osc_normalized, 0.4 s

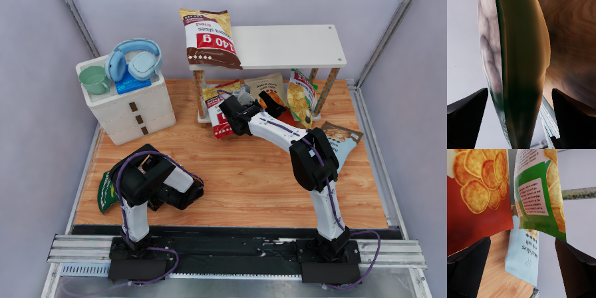R 444 -150 164, 71 -61 -34, -2 -50 87, 83. L 188 340 58, 46 84 -29, -27 -17 -95, 82. Camera -166 13 953, 51 2 -86, 2 -100 -2

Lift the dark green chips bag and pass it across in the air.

[-0.061, 0.054, 0.025, -0.003, 0.002, 0.004, -0.99, 0.000, 0.000, 0.000, 0.000, 0.000, 0.000, -0.99]
